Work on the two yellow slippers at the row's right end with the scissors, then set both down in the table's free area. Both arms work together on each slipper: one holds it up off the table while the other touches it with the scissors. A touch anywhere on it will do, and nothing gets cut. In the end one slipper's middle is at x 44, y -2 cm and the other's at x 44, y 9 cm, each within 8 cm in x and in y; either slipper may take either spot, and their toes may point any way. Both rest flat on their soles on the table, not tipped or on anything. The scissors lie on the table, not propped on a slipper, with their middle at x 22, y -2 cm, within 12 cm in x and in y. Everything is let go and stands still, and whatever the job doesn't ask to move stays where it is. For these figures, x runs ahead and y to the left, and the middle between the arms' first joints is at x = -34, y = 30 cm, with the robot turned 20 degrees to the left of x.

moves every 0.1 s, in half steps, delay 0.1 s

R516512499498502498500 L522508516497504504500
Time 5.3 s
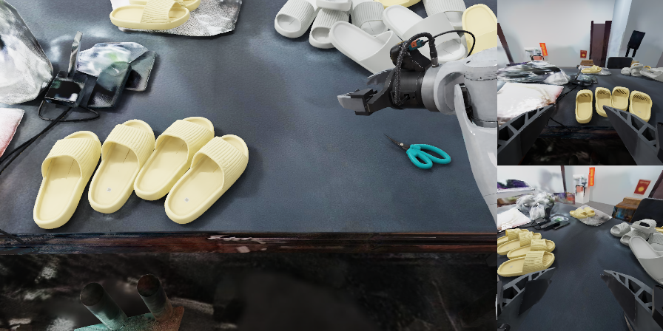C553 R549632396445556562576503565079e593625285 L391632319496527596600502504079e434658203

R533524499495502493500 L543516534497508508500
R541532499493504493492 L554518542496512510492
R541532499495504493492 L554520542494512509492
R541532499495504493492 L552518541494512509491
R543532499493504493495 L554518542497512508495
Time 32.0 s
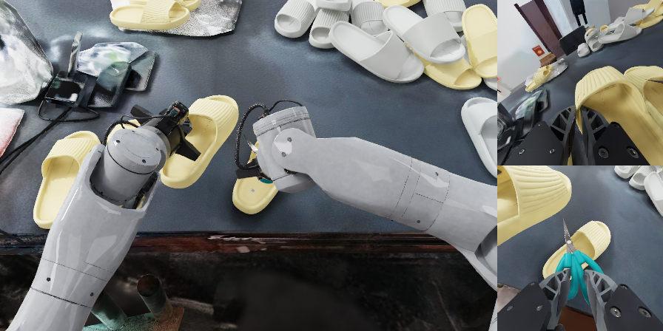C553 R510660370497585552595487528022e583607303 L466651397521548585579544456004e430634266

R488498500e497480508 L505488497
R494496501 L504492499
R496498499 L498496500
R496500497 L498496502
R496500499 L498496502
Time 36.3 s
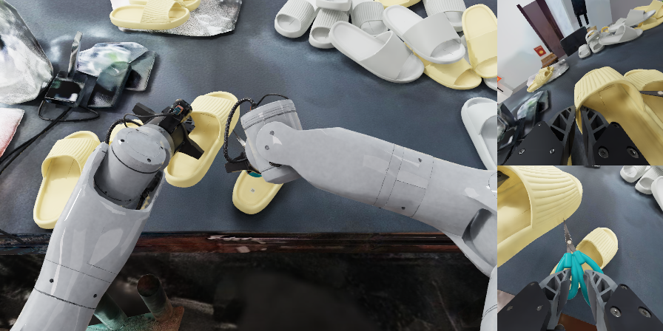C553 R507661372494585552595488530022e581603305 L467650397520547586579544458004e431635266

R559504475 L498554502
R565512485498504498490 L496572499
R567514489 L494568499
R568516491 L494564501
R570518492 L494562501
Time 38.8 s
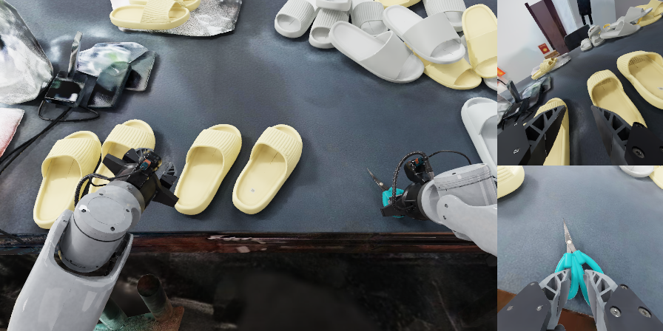C553 R580684363497585553596488525022e614589269 L453659376518545588583541462042e420646244

R507518497500502500514 L432480468499490494507
R507508497500502500508 L432478468501490494505
R504502499500502500505 L434478469501490494508
R505502497 L435480467499490494506
R505502497 L432478468501488494508
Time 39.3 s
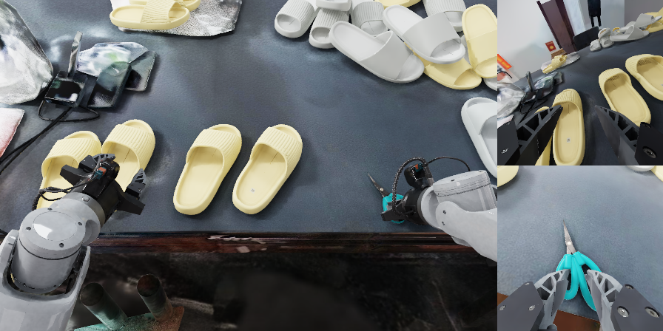C553 R580686363497585553596488525030e613590270 L439653367514543589588535468054e416648235

R505502497 L432478468501488494505
R505502497 L435480467499490494507
R505502497 L433478466501490494505
L432478468501490494508
L435480467501490494506
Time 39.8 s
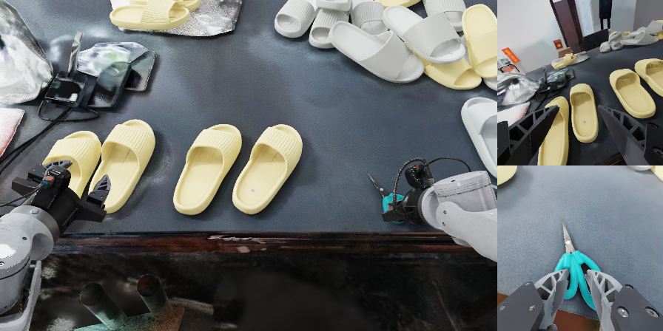C553 R581687363497585553596488524030e613590270 L424647359510542590592530476065e412648226

L438480469501490496508
L447484475499490496505
L455486480499492496500
L472492487
L475496490500496500506
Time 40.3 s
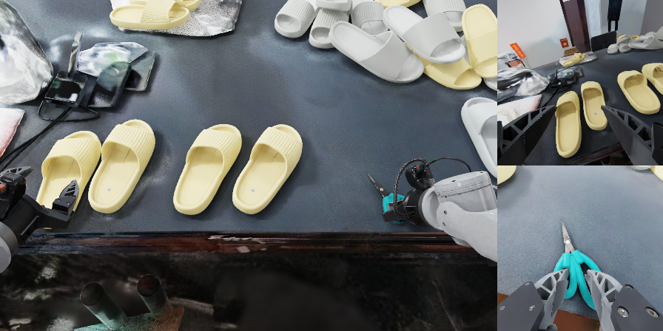C553 R581687363498585553596488524030e613590270 L412642353507541591595526482073e409647221

L478496488500496498506
L473494489
L477494490
L481496493500496500500
L483496493
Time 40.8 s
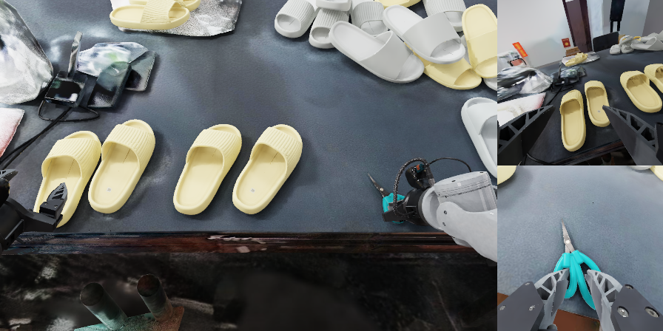C553 R581687363498585553596488524030e613590270 L408641351506541591595525483078e408646219

L483496493500496498500
L481498493
L485500493e487490492
L489500496e487490494
L492502499
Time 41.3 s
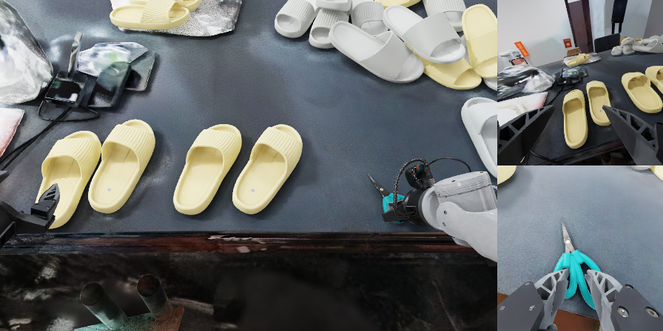C553 R581687363498585553596488524030e613590269 L405640349505540591596524485078e407646217

L496502501
L494502501
L494500499
L494500499
L494500499
L496500499
L496500499
L496500499
L496502501
L496502501
L496502499
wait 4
R499482494
R500462488
R495448495
R488446500504502503500
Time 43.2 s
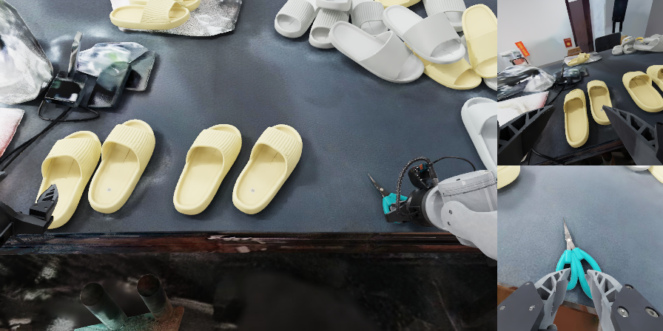C553 R581682360498586552596488524030e614588267 L405640349504540591596524485078e407645217

R475452506507506505500
R470458509507508505500
R455466513509510508500
R448470518511512508500
R434480519510512510500
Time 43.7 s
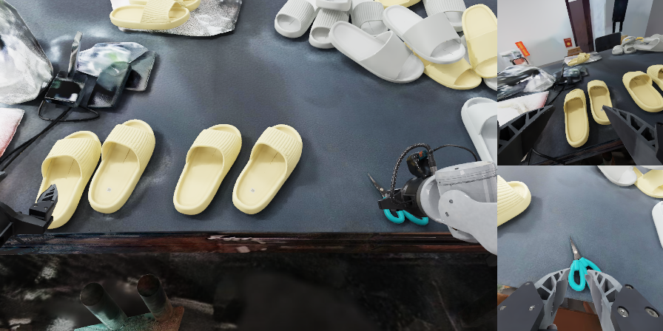C553 R573673362499582557599491514030e614587267 L405640349504540591596524485078e407645217

R429484523512516510500
R425486522512516512500
R423486522512514512500
R427486522512514510500
R425488522512514512500
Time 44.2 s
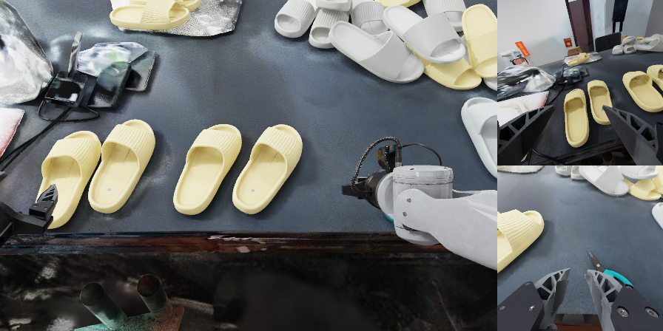C553 R557670367502575566600500497030e610593276 L405640349504541591596524485078e407645217

R425488522512516512500
R425488522510516512500
R425488522510514512500
R429486524512516512500
R429488524514516511500e454546543
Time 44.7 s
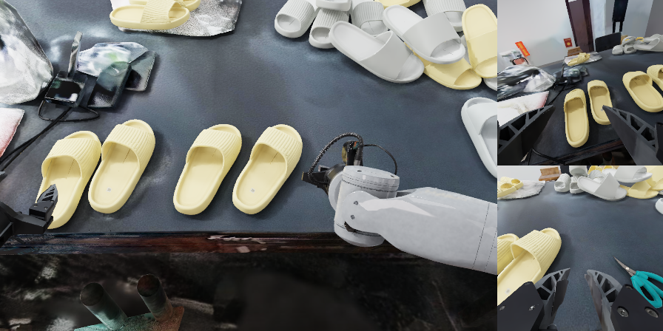C553 R541668372505570572598510483030e602600287 L405640349504541591596524485078e407645217

R429488523512516510500e449548540
R430496519510516512500
R429492523512516512500
R430492521510516512500
R430488521510516512500
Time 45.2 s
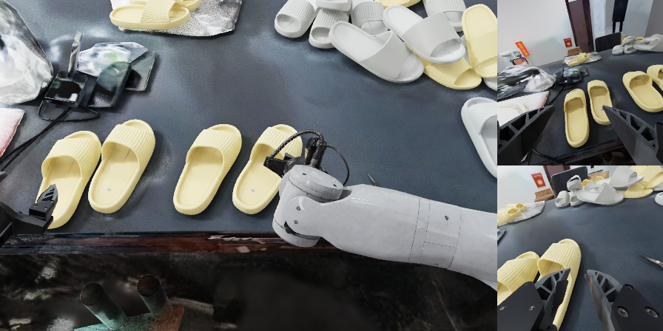C553 R524665377511562578592522469030e589611297 L405640349504541591596524485078e407645217

R429486524512518510500
R433488523512516510500
R457492515507508507500
R469494515505508505500
R469494517507510505500
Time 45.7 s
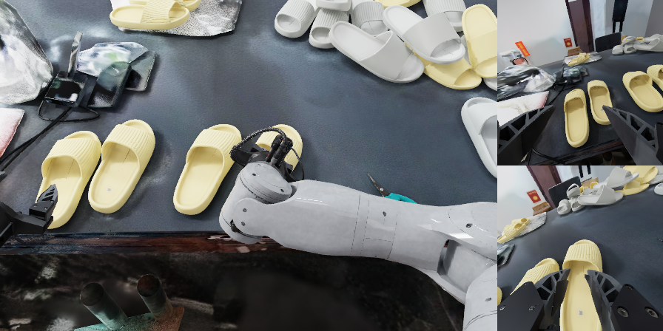C553 R510664381518556581585533458030e573617304 L405640349504541591596524485078e407645217

R463494514507508505500
R476496512506506503500
R484498513504504503504
R489502514e482492509
R491502517504502501500e484490509
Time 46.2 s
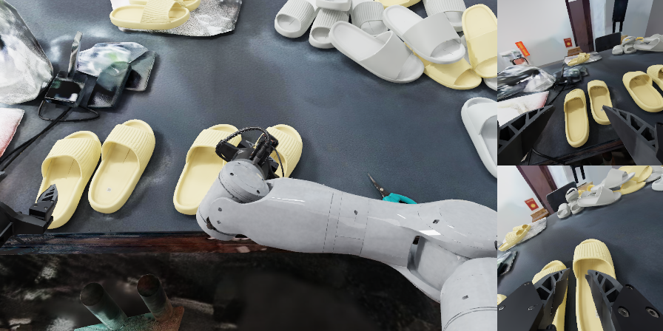C553 R504664384520555581582537456033e565618306 L405640349504541591596524485078e407645217

R491498517504504501500
R489500514
R489500514504502503500
R494500511
R497498506
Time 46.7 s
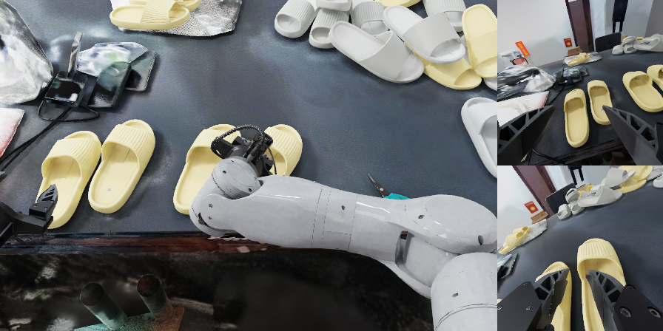C553 R502665387521553582580539455033e562618307 L405640349504541591596524485078e407645217

hold
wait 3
R503510517500498500500
R505524529498496502500
R511532530496498501500
R509528528496498501500
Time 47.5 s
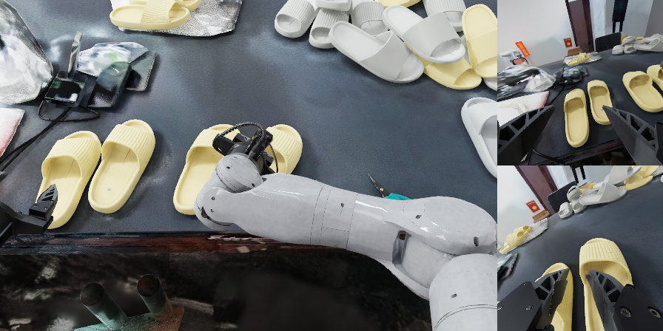C553 R502668391518553582581540456033e562619307 L405640349504541591596524485078e407645217

R508526526
R508522526
R506522523
R506520523
R506514511498500500467
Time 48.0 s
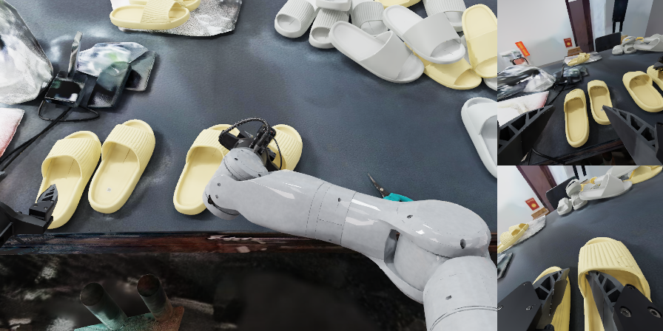C553 R504673398517555582581539457033e560620307 L405640349504541591596524485078e407645217

R504506503498500500467
R500502500500500500481
hold
hold
hold
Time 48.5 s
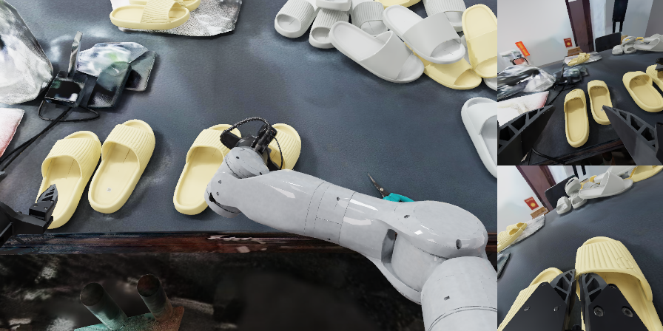C553 R504674399518555582581539456004e560620307 L405640349504541591596524485078e407645217

R506480503
R511460504
R522448512
R530450517
R537456519
R539458519
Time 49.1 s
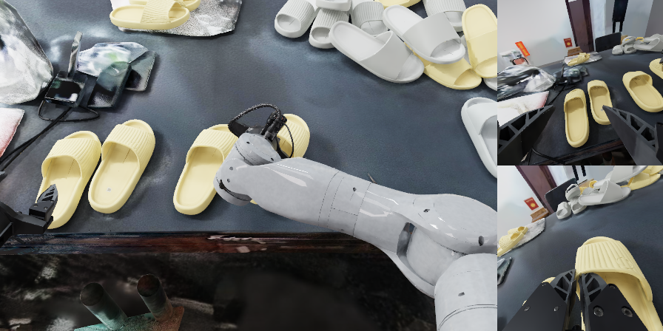C553 R510666401518555581581538456004e565617307 L405640349504540591596524485078e407645217

R524472512
R507484505
R496494499
R498494502
R498494502
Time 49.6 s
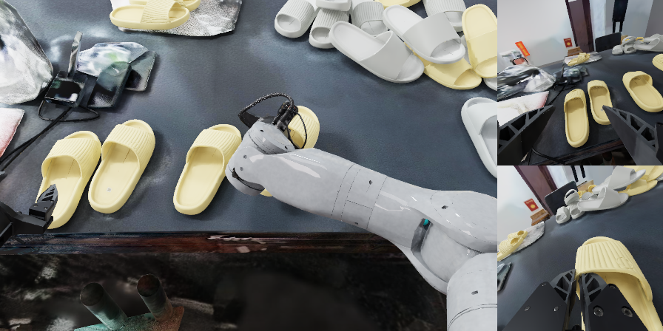C553 R513662403518555582581539456004e569615306 L405640349504540591596524485078e407645217

R498494502
R500494502
R500496502
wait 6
R525498510500498502497
R551500521
R571504524500498500497
R567508522
R569506522500498498497
R567506522
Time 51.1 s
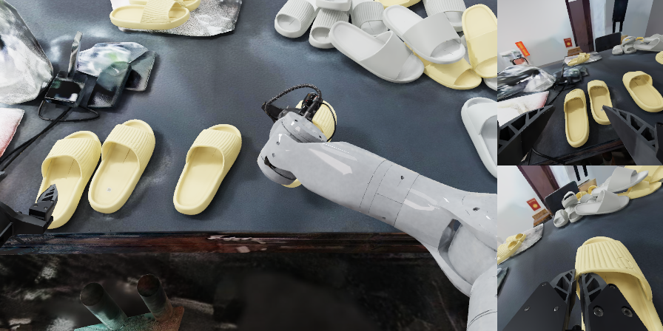C553 R526662408514555583582540460004e576613304 L405640349504540591596524485078e407645217

R571508522498498500497
R571508522
R573506525500498498497
R569506522
R571508522498498500497e521504483
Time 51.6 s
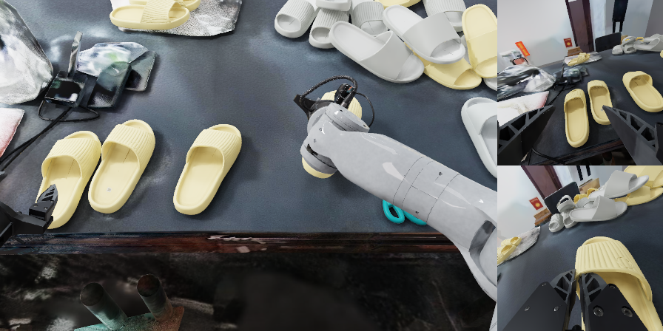C553 R542662414511555583584540463004e584611301 L405640349504540591596524485078e407645217

R571506522e519504485
R573508523500500500497
R569508522
R571508522498498500497
R571508522
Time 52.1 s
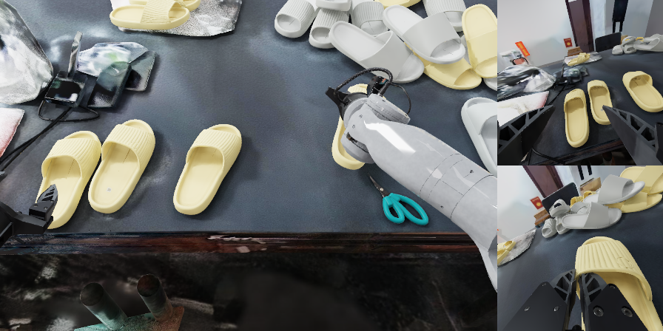C553 R558663420508555583585540466004e588610298 L405640349504540591596524485078e407645217

R569508522500500498497
R561510523
R554518519500500500497
R542522513
R527518507
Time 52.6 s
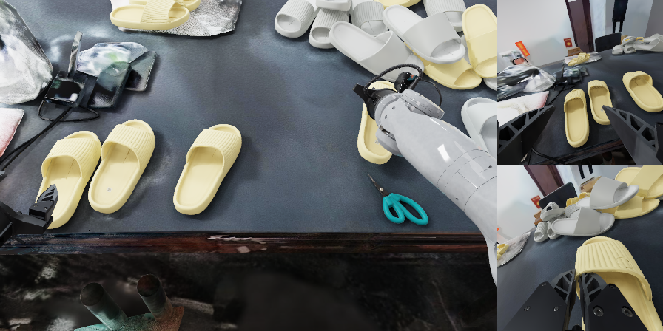C553 R573666426506555583585541467004e588610298 L405640349504540591596524485078e407645217

R517520505
R513524504
R514524502
R512522500
R508520499
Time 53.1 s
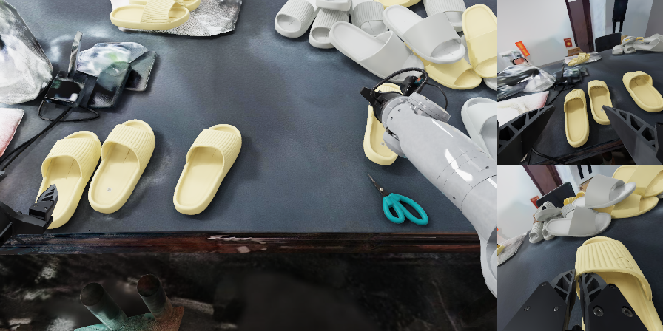C553 R577670428506555584585541467004e586611299 L405640349504540591596524485078e407645217

R504522499
R504522499
R504522499
R504514499498498498531
R503510496498498498531
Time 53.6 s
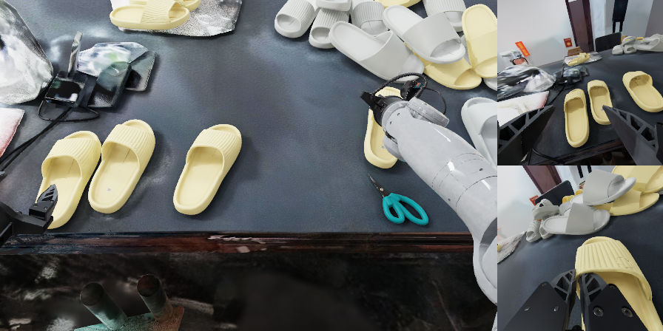C553 R577673428506555583585541468012e585612300 L405640349504540591596524485078e407645217

R503506496500500498521
R502506498
R501508496
R501508496
R503508496
R503508496
R503508496
R503508496
R503508496
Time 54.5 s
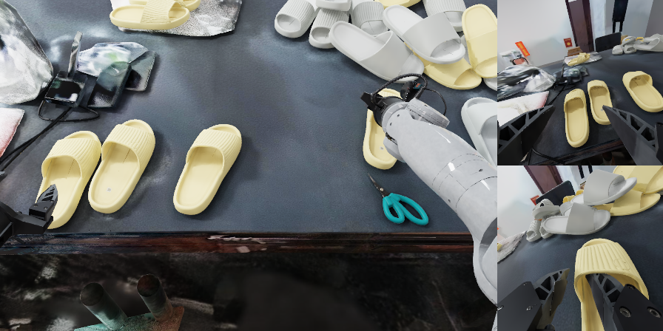C553 R578673428506554584586540468032e585612300 L405640349504540591596524485078e407645217

R502506498
hold
hold
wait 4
R498482477502504500500
R496464453504506499500
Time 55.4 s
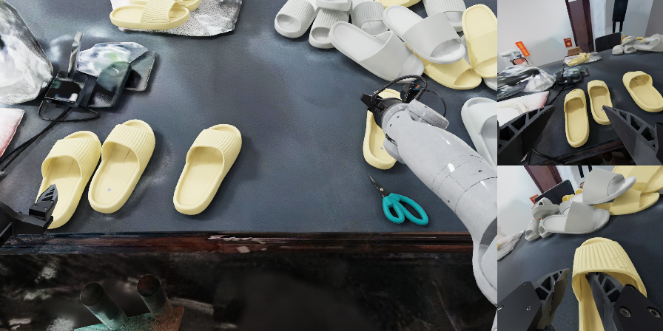C553 R578673426508554584585540466032e587612298 L405640349504540591596524485078e407645217

R486458449509508497500
R480462452511512496500
R463472457511512496500
R460474463509510495500
R446484469506506499500
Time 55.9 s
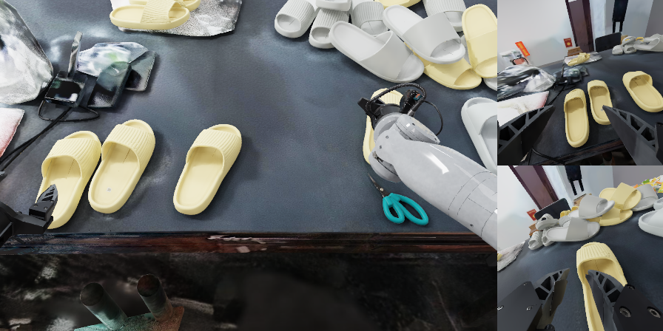C553 R574664416519546586583540460032e595610292 L405640349504540591596524485078e407645217

R444488472504504501500
R433496476
R426498479
R424496483
R424494483
